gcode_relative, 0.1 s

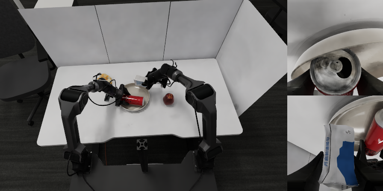R 435 -22 112, 27 56 -78, -94 33 -8, 36. L 358 90 32, 0 -60 -80, 97 -18 14, 57. Camera -185 -24 953, 53 1 -85, -2 -100 -3

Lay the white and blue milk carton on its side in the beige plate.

T1 G91 G1 X-0.3 Y0.2 Z-0.1 A0.0 B0.0 C0.0 S30.4
T2 G91 G1 X0.0 Y0.0 Z0.0 A0.0 B0.0 C0.0 S52.1
